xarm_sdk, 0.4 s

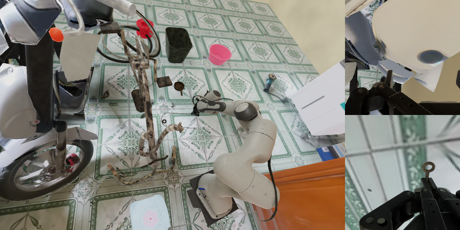R 578 -651 39, 10 23 -97, -92 38 0, 5. L 357 734 829, 46 -1 -89, 3 100 0, 87. Camera 81 -3 1218, 39 -34 -86, -37 -91 19
right.set_servo_cartesian([578.0, -650.9, 38.7, -179.9, 14.6, -112.6])
right.set_gripper_position(44)
left.set_servo_cartesian([357.2, 733.6, 829.2, 179.9, 27.4, 178.0])
left.set_gripper_position(846)

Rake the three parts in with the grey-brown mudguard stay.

right.set_servo_cartesian([581.6, -660.8, 31.3, -180.2, 15.1, -112.5])
right.set_gripper_position(2)
